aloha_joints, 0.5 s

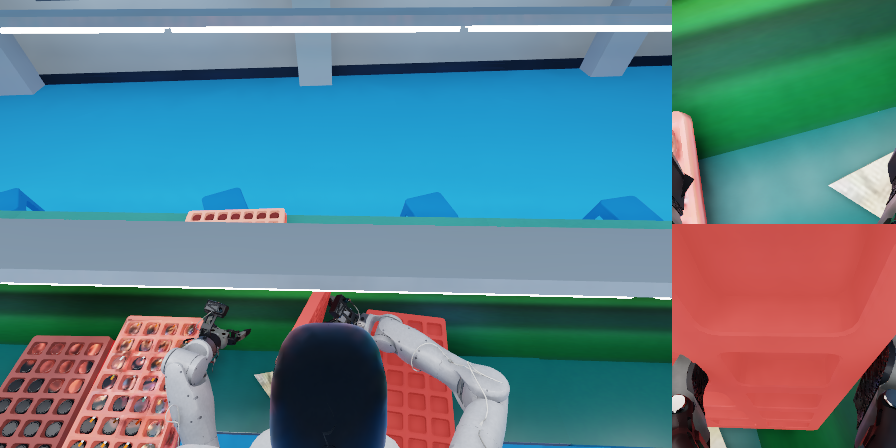R joints -19 -56 0 -80 -28 -19 -11, 508 60 270, 35 93 -12, 94 -35 1, 96. L joints 82 -83 -117 -117 62 -34 -70, 461 355 247, 79 -19 -58, -25 -97 -2, 121. Camera -54 -32 1315, 68 3 -73, 4 -100 -1
[1.432, -1.456, -2.040, -2.037, 1.075, -0.585, -1.219, 1.00, -0.323, -0.975, 0.005, -1.401, -0.482, -0.333, -0.189, 0.80]

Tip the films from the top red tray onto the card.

[1.432, -1.456, -2.040, -2.037, 1.075, -0.585, -1.219, 1.00, -0.486, -0.961, 0.004, -1.240, -0.667, -0.418, -0.671, 0.46]
